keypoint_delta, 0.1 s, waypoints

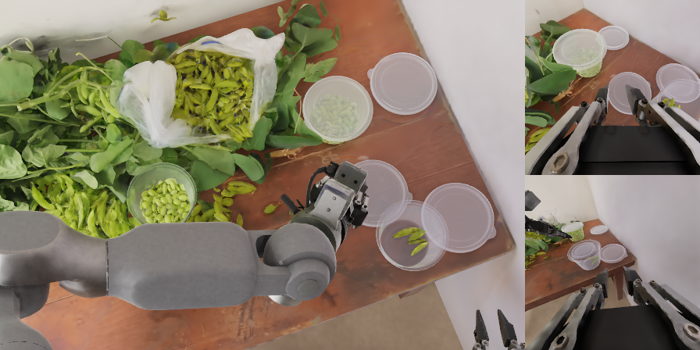R 343 1168 136, -2 49 87, 100 0 2, 30. L 150 1203 363, 35 72 61, 87 0 -49, 30. Camera 1284, 0 96 29, 100 0 0

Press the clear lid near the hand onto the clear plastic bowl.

R500500499504500501495500501 L493515505502501499494501503
